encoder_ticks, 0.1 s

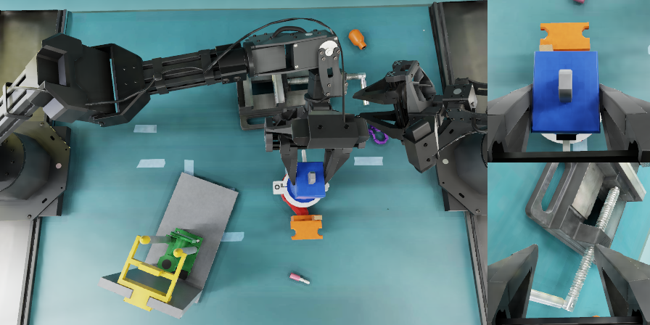R joints -21 -29 75 5 -4 -74, 100 -212 90, 29 71 -65, 55 43 72, 43. L joints 11 53 -51 -44 96 98, -44 -98 128, -71 1 -70, 0 100 1, 46. Camera -142 2 673, 23 2 -97, -1 -100 -2
1809,1717,2898,2107,2006,1204,43,2171,2646,1467,1545,3143,3161,46

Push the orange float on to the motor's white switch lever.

1740,1755,2822,2065,2117,1102,45,2167,2647,1477,1549,3142,3163,33
